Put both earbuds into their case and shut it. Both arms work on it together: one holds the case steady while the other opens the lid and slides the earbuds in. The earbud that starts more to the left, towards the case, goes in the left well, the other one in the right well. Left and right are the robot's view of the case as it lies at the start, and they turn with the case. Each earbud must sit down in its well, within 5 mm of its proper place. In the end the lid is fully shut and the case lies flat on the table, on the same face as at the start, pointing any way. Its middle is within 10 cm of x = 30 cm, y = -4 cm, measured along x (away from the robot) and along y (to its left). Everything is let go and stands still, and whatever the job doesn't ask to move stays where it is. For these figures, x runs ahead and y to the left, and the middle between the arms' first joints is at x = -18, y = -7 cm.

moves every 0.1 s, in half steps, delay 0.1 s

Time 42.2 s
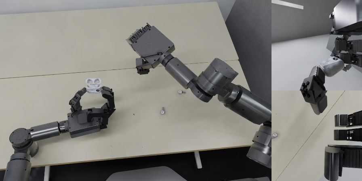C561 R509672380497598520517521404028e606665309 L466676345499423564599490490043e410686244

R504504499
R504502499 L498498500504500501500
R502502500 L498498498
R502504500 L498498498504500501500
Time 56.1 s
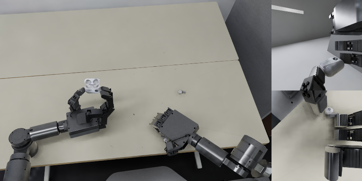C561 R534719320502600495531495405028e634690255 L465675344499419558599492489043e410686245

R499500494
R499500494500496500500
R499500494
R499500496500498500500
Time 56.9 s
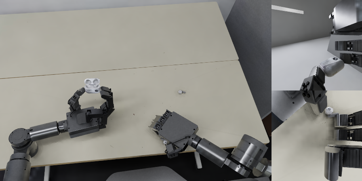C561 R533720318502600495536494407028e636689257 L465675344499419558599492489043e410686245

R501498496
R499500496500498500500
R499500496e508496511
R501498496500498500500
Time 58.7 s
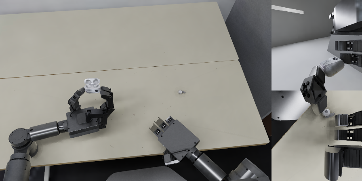C561 R532717315499599515522515404028e624687230 L465675344499419558599492489043e410686245

R494502497512514500500
R498508498
R500506502
R499504504
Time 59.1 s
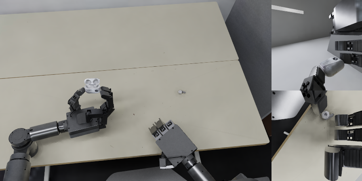C561 R531718315501597522514522404028e610681214 L465675344499419558599492489043e410686245

R501502510500494500500
R501502518500488500500
R503500523500484500500
R505500523500482500500
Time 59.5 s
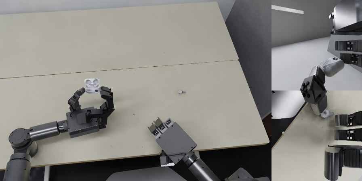C561 R531719316499598522518521404028e615684219 L465675344499419558599492489043e410686245

R505500521502484498500
R503500521502486498500
R501500518500488500500
R502500516500488500500
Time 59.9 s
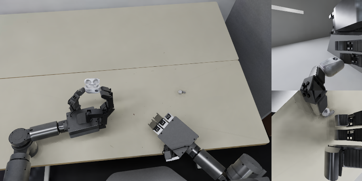C561 R532719322497597522530522407028e629689238 L465675344499419558599492489043e410686245

R502500514500490500500
R500500514500490498500
R500500512500490500500
R500500512502492500500
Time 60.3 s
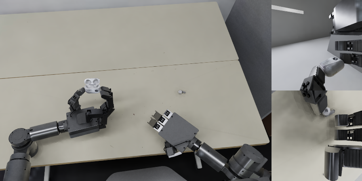C561 R532719325495598522538522410028e635689249 L465675344499419558599492489043e410686245

R501500510502494500500
R501500508500494500500
R499500508500494500500
R499500506
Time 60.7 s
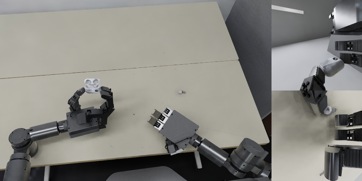C561 R532719327494597522542522412028e638688255 L465675344499419558599492489043e410686245

R501498506500496500500
R499498506
R499500506500496498500
R499500506
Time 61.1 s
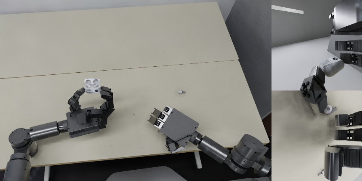C561 R532719328494597522545522413028e640688258 L465675344499419558599492489043e410686245

R499500506
R499500504500498500500
R499500504500496500500
R501500504
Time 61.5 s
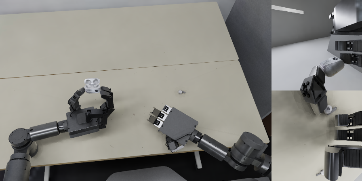C561 R532719329494597522546522414028e640687261 L465675344499419558599492489043e410686245

R501500504500496500500
R499500506
R499500506
R499500504500498500500
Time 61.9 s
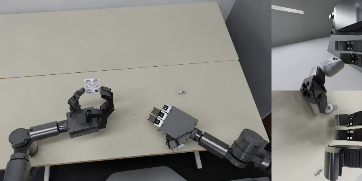C561 R532719330493597521548522415028e642686264 L465675344499419558599492489043e410686245

R499498504500496500500
hold
hold
hold
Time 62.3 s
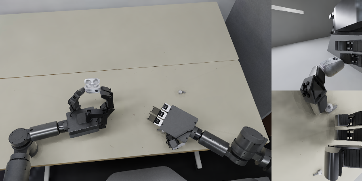C561 R532719331493597521549522416028e642686266 L465675344499419558599492489043e410686245

hold
R502498498
R503498494
R503498494
R501498494495512507500
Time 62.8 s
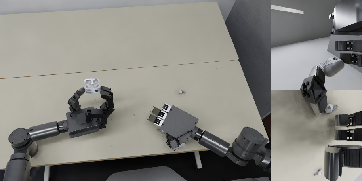C561 R532719330493597521550522416028e642686264 L465675344499419558599492489043e410686245

R501500496490524515500
R501500494490528515500
R501500494490528515500
R499500494493516509500
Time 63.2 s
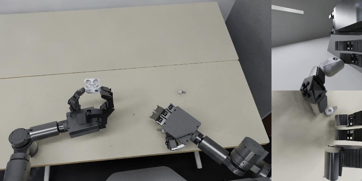C561 R533719329487598516533520408028e634689249 L465675344499419558599492489043e410686245

R499500496493516509500
R499498496490522513500
R499500496493516509500
R499500496493516509500
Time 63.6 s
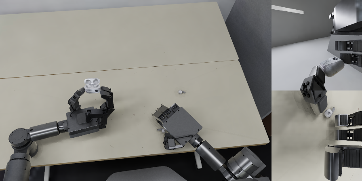C561 R532719328482598513518516403028e622689235 L465675344499419558599492489043e410686245

R501498496492522513500
R501500496495518509500
R500502498497508504500
R500502500
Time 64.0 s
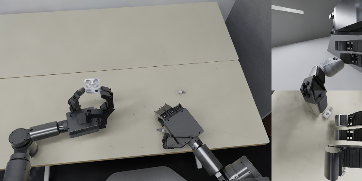C561 R533718328477597512505513401028e611686225 L465675344499419558599492489043e410686245

R500504500
hold
R498502500
R498504500
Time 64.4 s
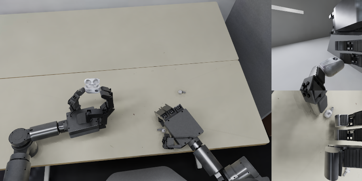C561 R533719328477597512505513401028e610686224 L465675344499419558599492489043e410686245

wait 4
R502500500
R506500499
R504502501
R500506502
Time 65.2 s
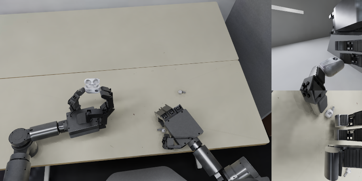C561 R533719328477597512505513401028e610685224 L465675344499419558599492489043e410686245

R498506500500500500495
R498506500500500500495
R500506502500500500493
R500504502500500500495
